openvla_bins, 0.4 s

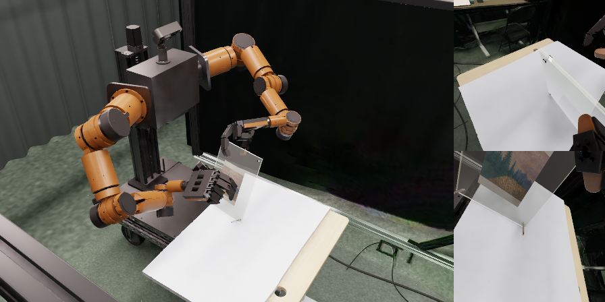R 17 159 1710, 71 36 60, -45 -42 79, 34, tips -94 -77 145, -94 -112 149, -68 -127 146, -37 -90 42, -19 -109 34. L 52 8 1852, -2 99 12, -53 9 -84, 84, tips -96 65 157, -127 154 153, -102 173 152, -37 91 42, -19 109 35. Camera 1351, 0 -83 -56

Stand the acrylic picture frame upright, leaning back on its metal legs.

128 128 128 128 128 128 56 128 128 128 128 128 128 128 128 128 128 128 128 128 128 128 129 135 135 127 128 128 118 129 131 126 135 119 129 135 119 129 128 128 128 128 128 128
